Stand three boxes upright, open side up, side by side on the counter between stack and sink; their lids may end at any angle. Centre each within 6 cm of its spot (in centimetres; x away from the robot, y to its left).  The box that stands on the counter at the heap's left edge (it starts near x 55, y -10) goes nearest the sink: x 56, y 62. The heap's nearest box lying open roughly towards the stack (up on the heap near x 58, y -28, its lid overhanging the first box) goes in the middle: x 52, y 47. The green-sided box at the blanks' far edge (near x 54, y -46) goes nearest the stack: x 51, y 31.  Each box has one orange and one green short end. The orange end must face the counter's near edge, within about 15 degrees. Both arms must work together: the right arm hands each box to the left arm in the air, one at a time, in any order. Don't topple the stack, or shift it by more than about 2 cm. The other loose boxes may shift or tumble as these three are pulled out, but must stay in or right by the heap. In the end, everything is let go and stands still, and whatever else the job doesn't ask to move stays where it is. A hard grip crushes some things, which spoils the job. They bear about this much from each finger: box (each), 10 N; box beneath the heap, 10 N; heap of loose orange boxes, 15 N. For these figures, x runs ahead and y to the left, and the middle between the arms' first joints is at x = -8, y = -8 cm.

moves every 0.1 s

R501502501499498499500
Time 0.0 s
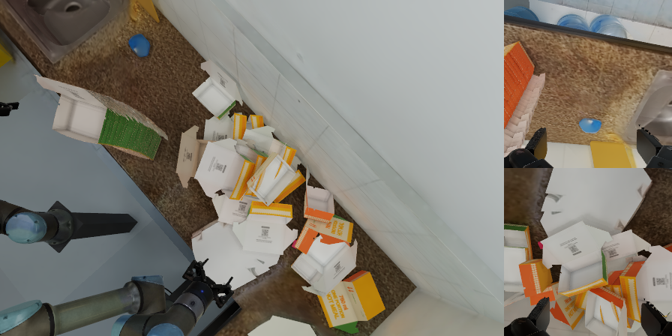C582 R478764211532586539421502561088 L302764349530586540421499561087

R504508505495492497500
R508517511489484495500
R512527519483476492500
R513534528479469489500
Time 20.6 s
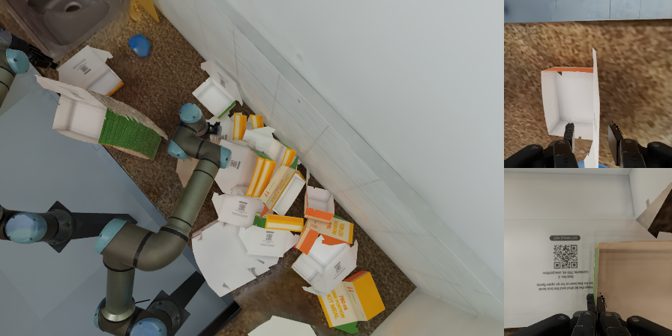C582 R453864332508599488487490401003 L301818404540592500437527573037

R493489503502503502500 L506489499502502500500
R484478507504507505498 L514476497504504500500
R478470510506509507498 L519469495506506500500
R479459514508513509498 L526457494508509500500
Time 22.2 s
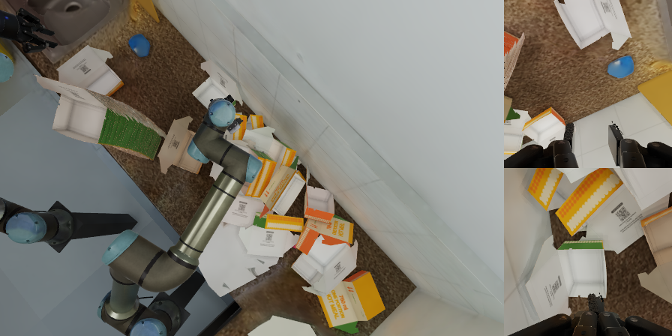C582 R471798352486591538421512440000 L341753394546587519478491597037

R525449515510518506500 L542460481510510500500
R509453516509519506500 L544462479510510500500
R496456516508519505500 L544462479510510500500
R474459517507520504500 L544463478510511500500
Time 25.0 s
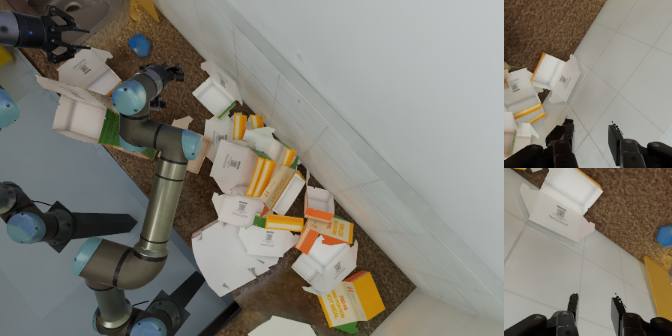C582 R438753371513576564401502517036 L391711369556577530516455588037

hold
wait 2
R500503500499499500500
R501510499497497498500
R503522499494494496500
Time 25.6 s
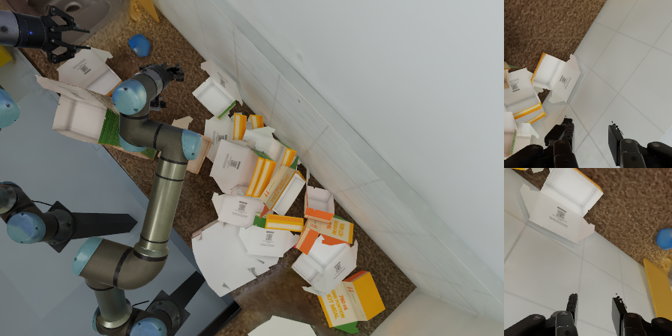C582 R438755371512577562401504515037 L391711369556577530516455588037

R506535498492491494500
R508546497489488493500
R509554495487485492500
R509560493485483491500
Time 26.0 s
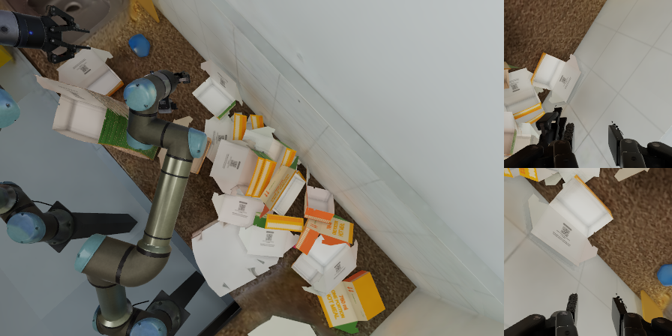C582 R440771370511584553401514497037 L391711369556577530516455588037

R510567490484480491500
R510571486483478492500
R510574483482476493500
R508574480482475494500
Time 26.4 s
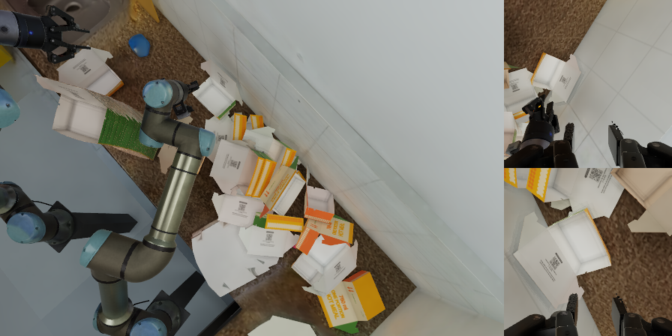C582 R443793365508592539407520470037 L391711369556577530516455588037

R507574478483474495500
R506572475483474496500
R505569473484474498500
R504565471484474499500
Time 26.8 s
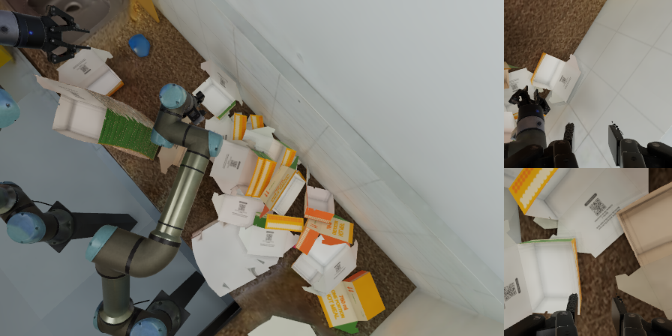C582 R445821355503598517427514433037 L391711369556577530516455588037

R503560471486475501500
R501554472487477501500
R501547473489480502500
R500541476490482502500
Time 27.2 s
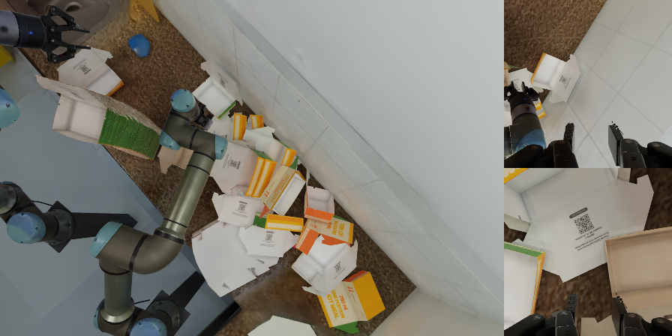C582 R445840345498600502449501414037 L391711369556577530516455588037

R501533480492486503500
R501525485494489502500
R501516490496494502500
R500508495498497501500
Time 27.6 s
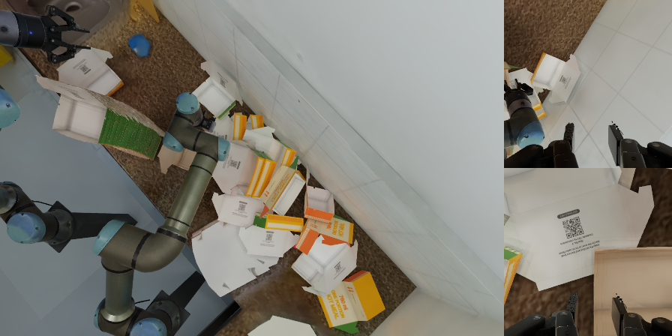C582 R445848340496600495460493408037 L391711369556577530516455588037

R501504498
hold
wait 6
R499519499499499500500
R497552498498498501500
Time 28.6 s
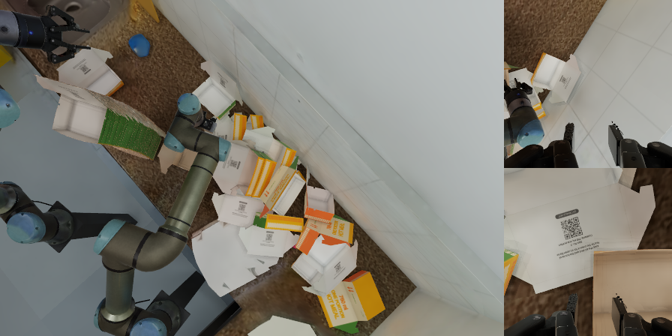C582 R445852340496600494461492408037 L391711369556577530516455588037

R496565496497498502500
R497541497
R498512499
hold
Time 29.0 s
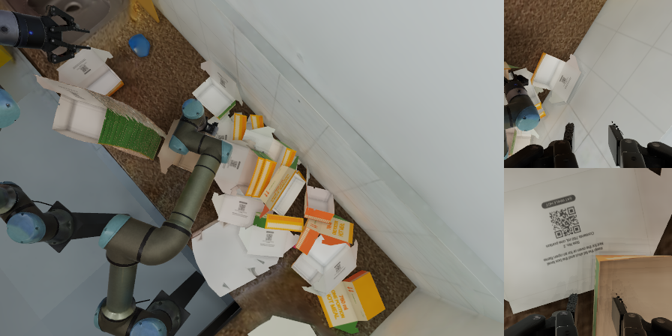C582 R444866339494599491462490408037 L391711369556577530516455588037

hold
hold
R500499500500500500464
R500499500500500500464
R500499500500500500464
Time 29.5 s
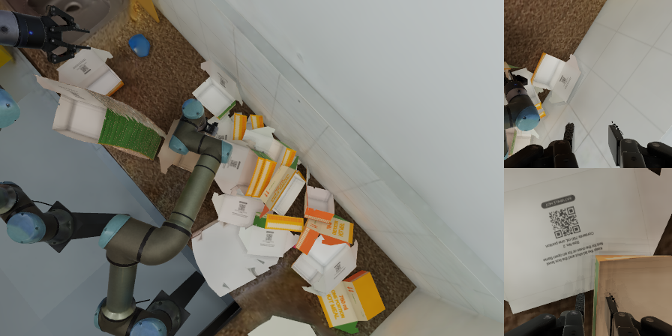C582 R444866339494599491462490408015 L391711369556577530516455588037

R500499500500500499478
R500498500500500499493
hold
R501492500500501501500
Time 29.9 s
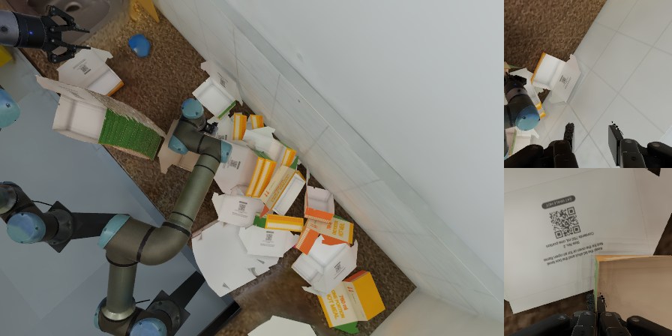C582 R444865339495599491462490408003 L391711369556577530516455588037

R503486500500502502500
R507471501500505504498
R510461501500506505498
R515447502501510506498
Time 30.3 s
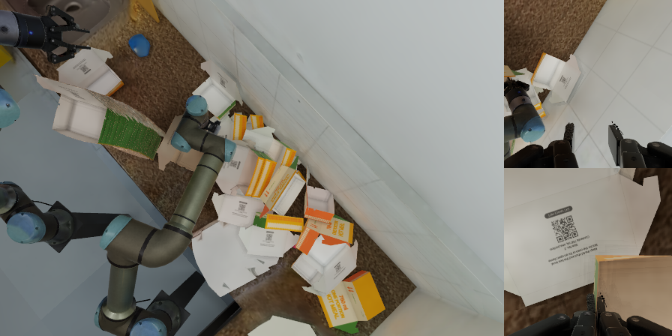C582 R446857339490599491458488410002 L391711369556577530516455588037

R519442503503512507498
R524439507506515507498
R526441509509515507498
R528442511511517506498
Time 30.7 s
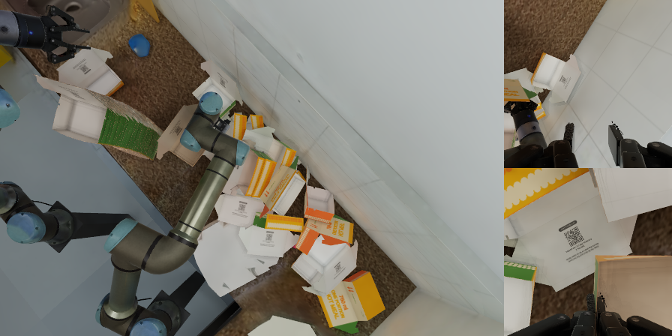C582 R455833342479598503443490419002 L391711369556577530516455588037

R529441511511518506498
R530441513511518505498
R530442512512518505498
R530442512512518505498
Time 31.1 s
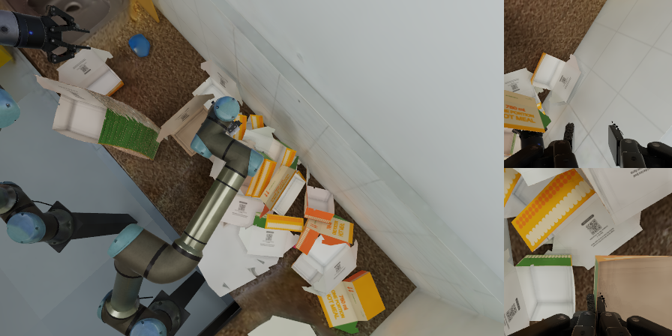C582 R465812346475594522426496433002 L391711369556577530516455588037

R530442512512518506498
R527443513511518506498
R524444513512518505498
R509447514511519504498
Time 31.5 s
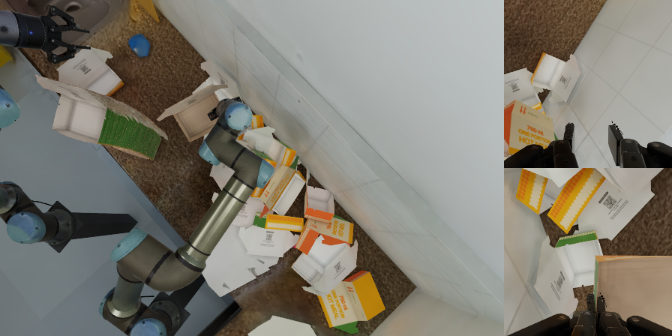C582 R474791351476588542413499451002 L391711369556577530516455588037

R497450515510519503498
R476457517509520502498
R463460520509520500498
R453463520508520500498
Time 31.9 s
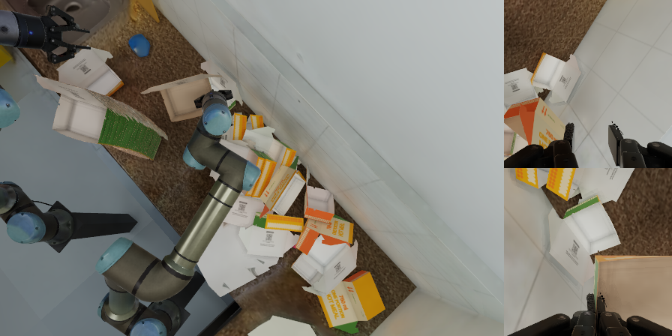C582 R466775358487581557403502475002 L391711369556577530516455588037

R452463520507520500498
R451464520507521500498
R451464520508521500498
R456468518507519500498
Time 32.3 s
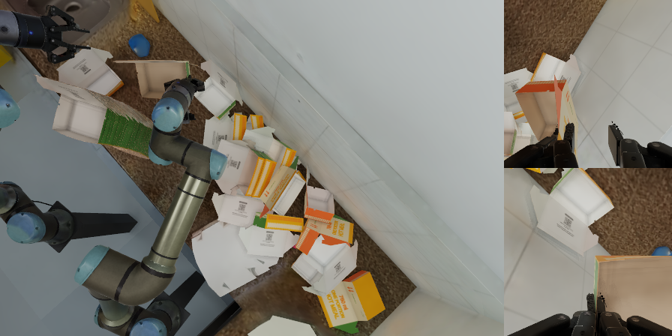C582 R448762365503575566400503502002 L391711369556577530516455588037

R461471516506516500498
R472479512504512499498
R480488509503508500498
R492495504501504500498
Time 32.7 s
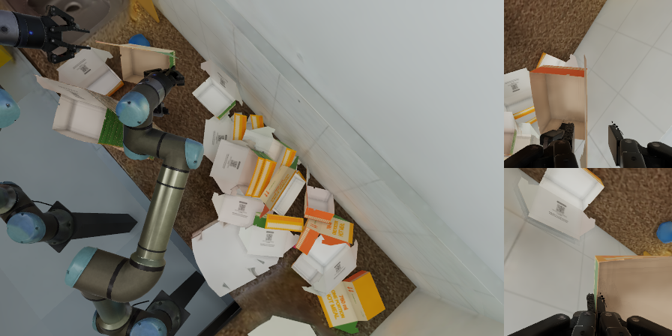C582 R438755369513572568401502516002 L391711369556577530516455588037

R497498502
hold
R500502500
R500502500
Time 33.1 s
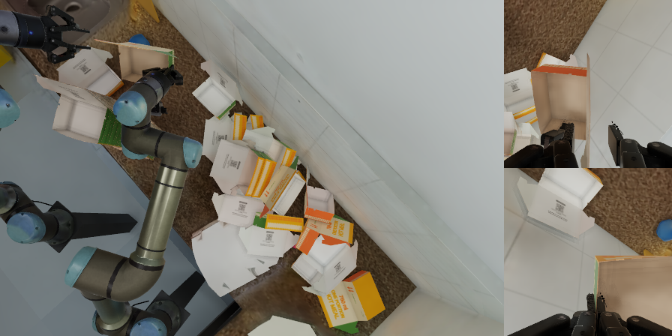C582 R438754369513572568401502517002 L391711369556577530516455588037

hold
hold
hold
L510512505499501500500
L528535514498502501500
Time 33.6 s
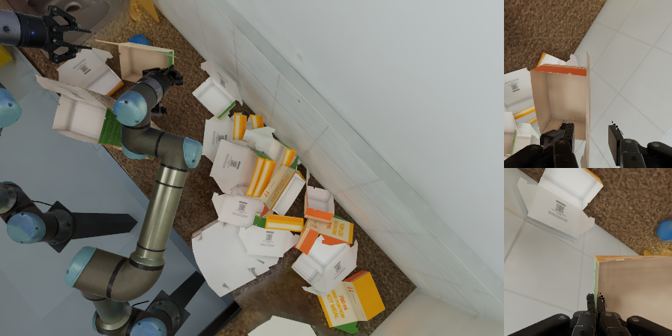C582 R438754369513572568401502517002 L393713371556578529517455588037

L535545516497502502500
L523530510
L507509503
hold
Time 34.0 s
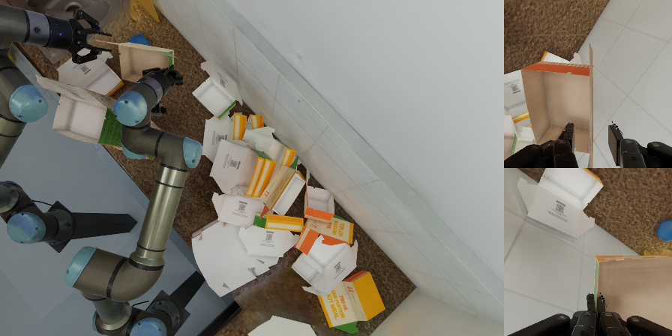C582 R438754369513572568401502517002 L400723374555579526519458589037

hold
hold
L500499500500500500464
L500499500500500500464
L499499500500500500464
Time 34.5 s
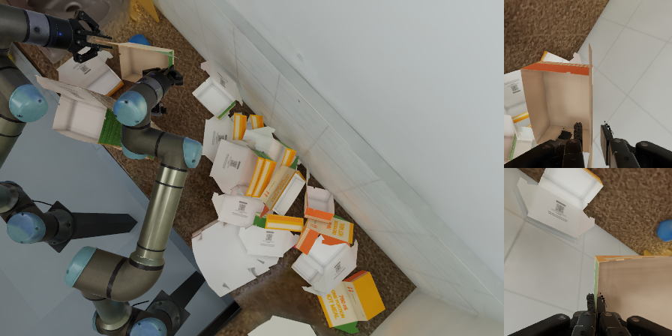C582 R438754369513572568401502517002 L400723374555579526519458589013

L499500500500500500480
L500500500500500500495
hold
hold
hold
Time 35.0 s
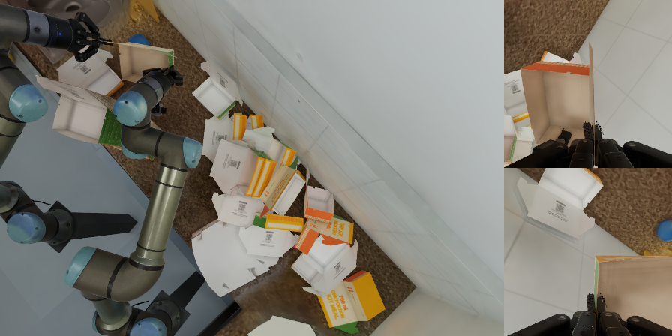C582 R438754369513572568401502517002 L400723374555579526519458589002

R500500500500500500534
R500500500500500500534
R500499500500500500534
R500499500500500500522
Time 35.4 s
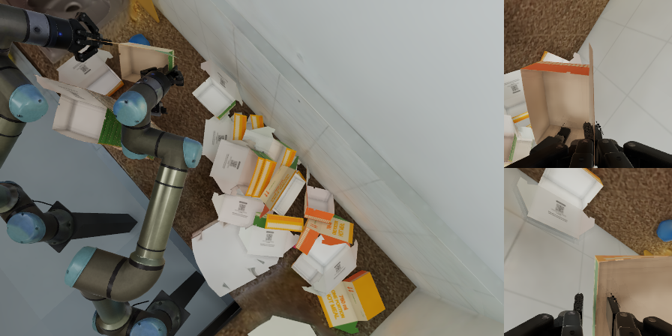C582 R438754369513572568401502517031 L400723374555579526519458589002

R499495496500500500511
R498490491
R499480480
R501472473
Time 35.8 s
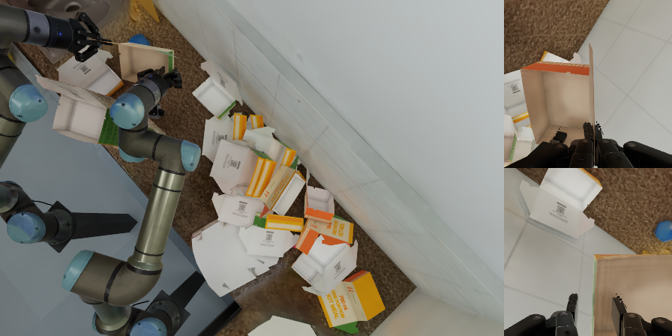C582 R437752367513572568401502517036 L400723374555579526519458589002

R509465464
R514462460
R523461457
R528462457
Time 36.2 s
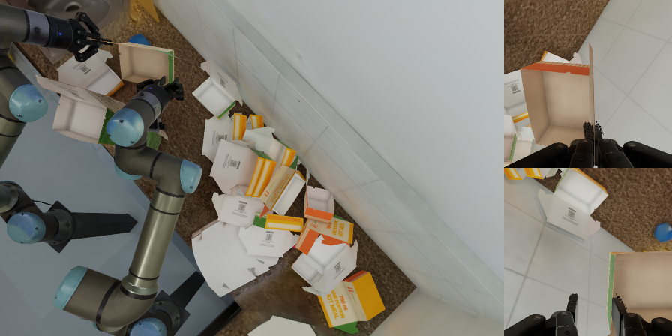C582 R443737351513572568401502517036 L400723374555579526519458589002

R532463457
R532464457
R532464458
R532464458
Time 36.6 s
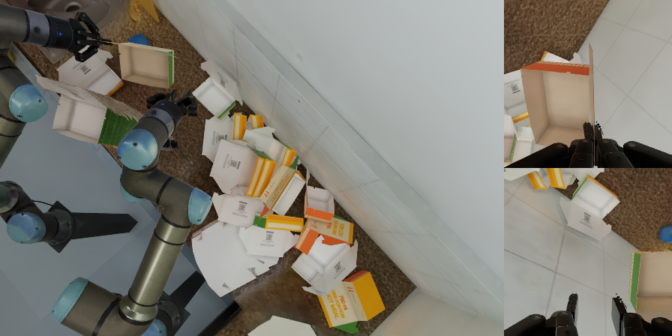C582 R455725336513572568401502517036 L400723374555579526519458589002

R532463458
R531463457
R528466461
R525470466
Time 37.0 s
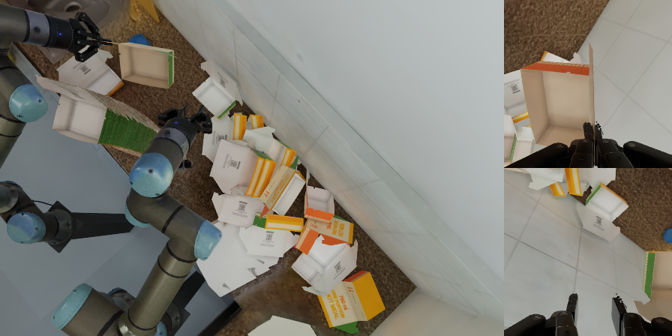C582 R466712321513572568401502517036 L400723374555579526519458589002

R518478476
R513484483
R505492492
R502495496
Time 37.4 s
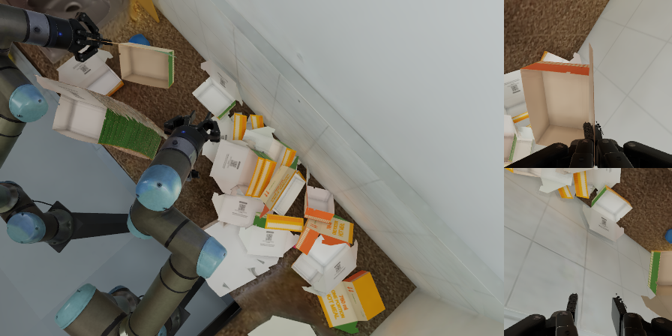C582 R470708316513572568401502517036 L400723374555579526519458589002

R499498498
R499498499
R499498499
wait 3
L495503505499499500498
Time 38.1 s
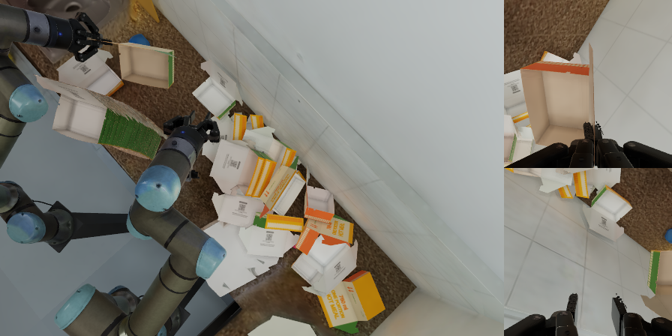C582 R470707315513572568401502517036 L400723374555579526519458589002

L482512520497496501498
L462526542493491502498
L441540562489486503498
L418550575486483503498
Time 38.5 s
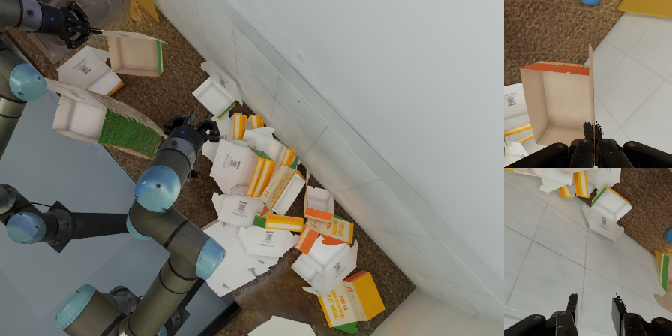C582 R470707315513572568401502517036 L384733390550583525508467594002

L398558580484480503498
L378564579482478501498
L419542549488485500498
L410543543487484499498
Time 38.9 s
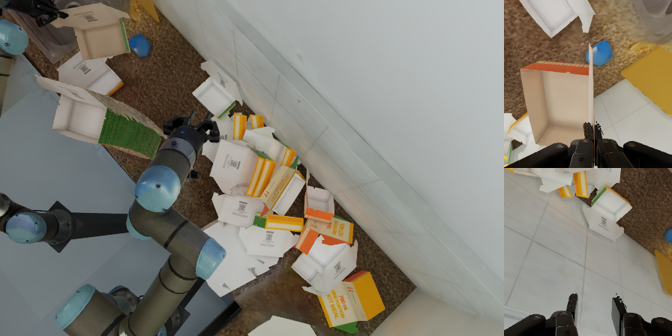C582 R470707315513572568401502517036 L348752414543588519486485598002

L391549541486481498498
L403543536488484498498
L406540525489485496498
L396543520488483495498
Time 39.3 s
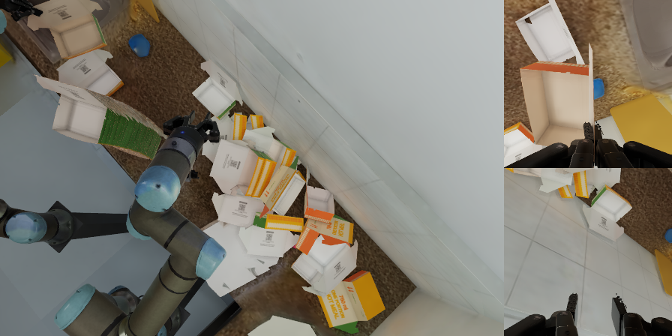C582 R470707315513572568401502517036 L312767426543589515465501594002

L408538516489485496498
L421532508491487496498
L423530504491487495498
L410536502491485495498
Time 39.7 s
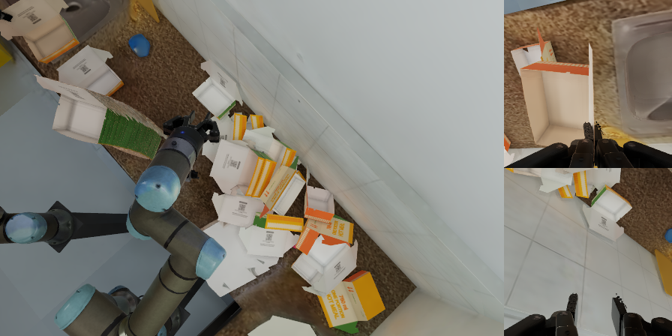C582 R470707315513572568401502517036 L278781430545588511448516584002

L447521499494491497498
L477510499498496499498
L495504500
hold
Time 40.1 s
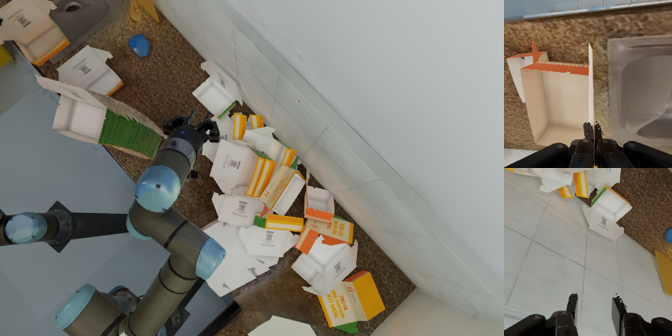C582 R470707315513572568401502517036 L269785430546588511444519581002

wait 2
L502509503499500499498
L508536511498498499498
L516572519496495499498
L524599519494493499498
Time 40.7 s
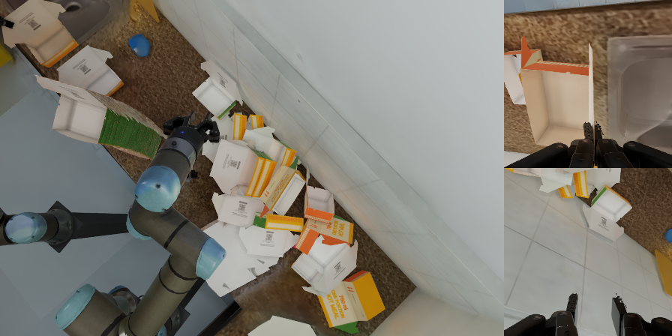C582 R470707315513572568401502517036 L271796433547588511442521579002

L525606512493493499498
L523595504494494500498
L516566500496496500498
L508531499
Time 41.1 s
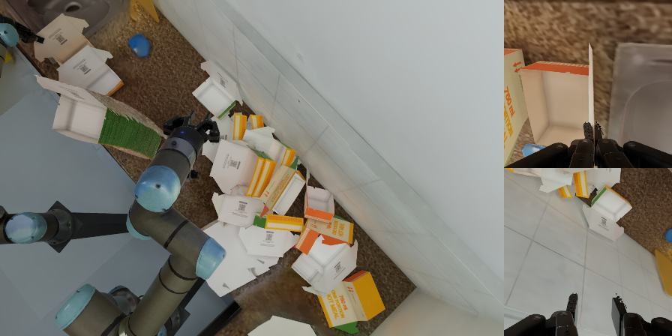C582 R470707315513572568401502517036 L280830436547588508436527572002

L502509500
L501502500
L501502500
L501502500
L501502500
hold
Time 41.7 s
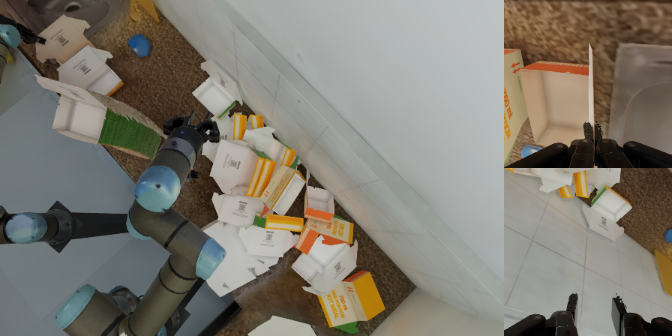C582 R470707315513572568401502517036 L280832436547588508436527572002

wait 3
L500503500
L500505500
L500506500
L500505499
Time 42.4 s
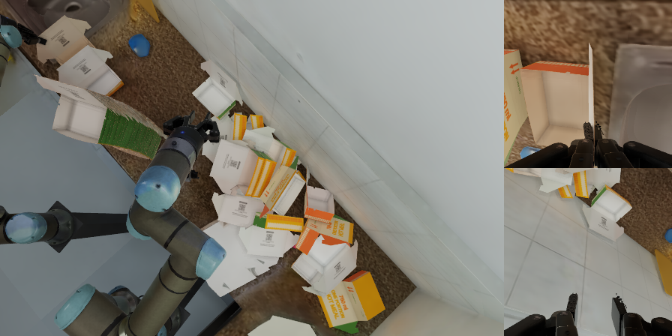C582 R470707315513572568401502517036 L280833436547588508436527572002

L500503499500500500534
L500502500500500500534
L500501500500500500534
L500501500500500500521
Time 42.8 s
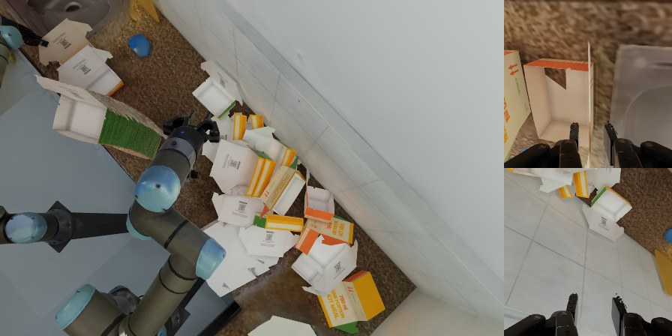C582 R470707315513572568401502517036 L280834436547588508436528572027

L498493500500500500509
L496486499
L492470499
L489458499
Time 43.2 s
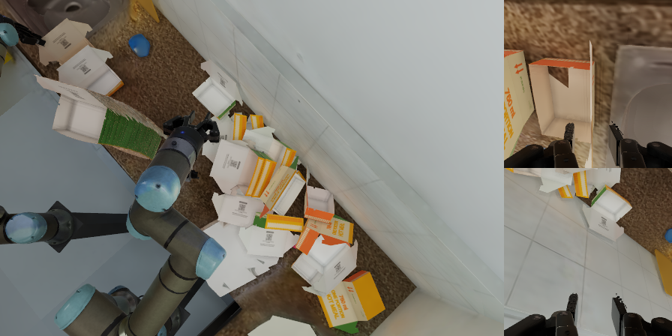C582 R470707315513572568401502517036 L279830435547588507436528572036

L490461499
L493471499
L496485499
L498491500
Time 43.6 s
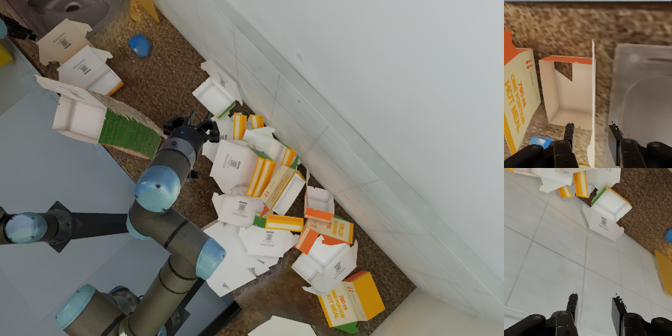C582 R470707315513572568401502517036 L277819435547588507436528572036

L499497500
L499498500
L499498500
L499498500
L499498500
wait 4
R504504498
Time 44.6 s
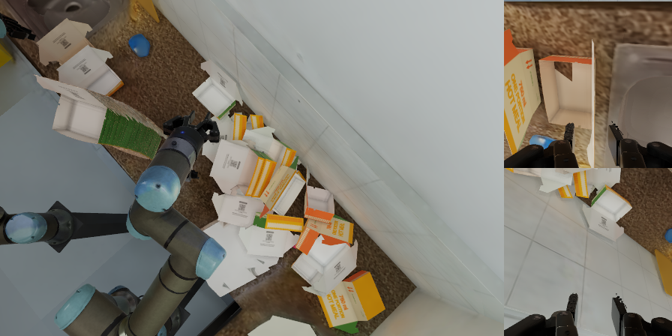C582 R470707315513572568401502517036 L276818435547588508436528572036

R514514494499499501500
R528528486497499502500
R542543478495499503500
R552557468494499505500
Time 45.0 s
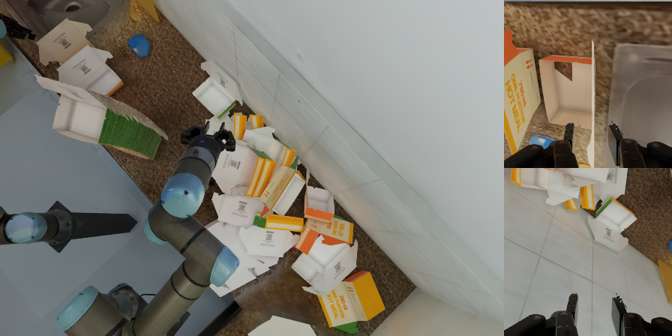C582 R481719310510575565401500516036 L276818435547588508436528572036

R559568458494498506500
R561576447495498508500
R559582437496499509500
R554586428498500511500
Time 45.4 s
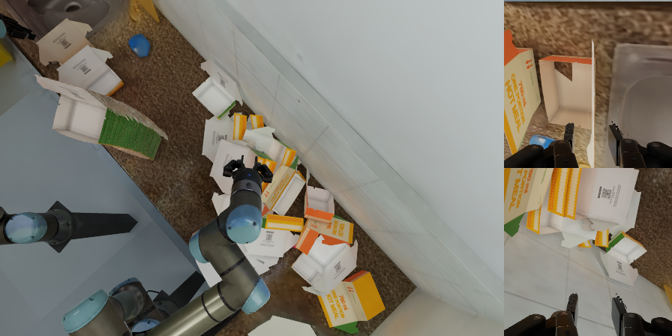C582 R500743293502579561401492514036 L276818435547588508436528572036

R547587421501500511500
R538585417504501511500
R528582416507502511500
R517578419509504510500
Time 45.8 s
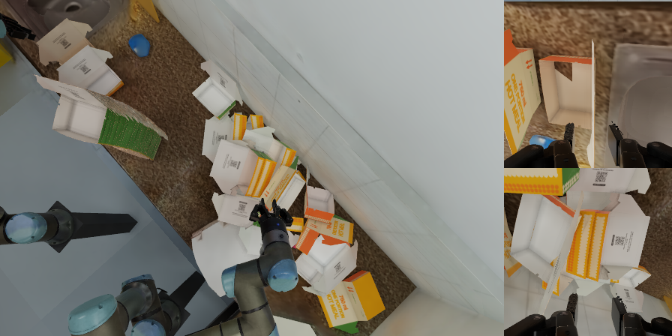C582 R516779259490576565404476514036 L276818435547588508436528572036

R508572424511505509500
R500564431512506507500
R495556439512507505500
R490548448512508504500
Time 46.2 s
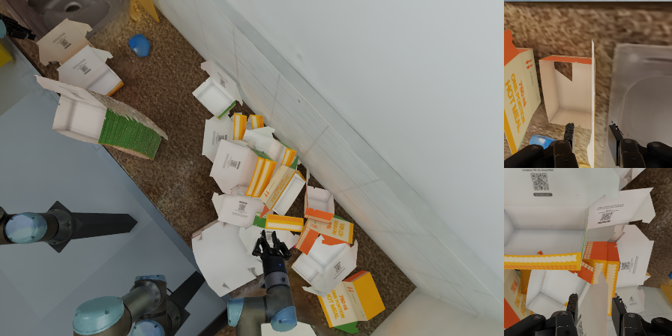C582 R516802234490564576408465517036 L276818435547588508436528572036

R489540458511508502500
R490531468509507502500
R492522478507505501500
R495513487504503500500
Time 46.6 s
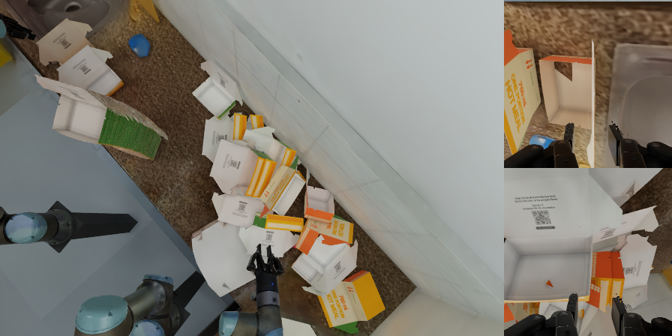C582 R512813223495555583410461521036 L276818435547588508436528572036

R497505495
hold
hold
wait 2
R501502502
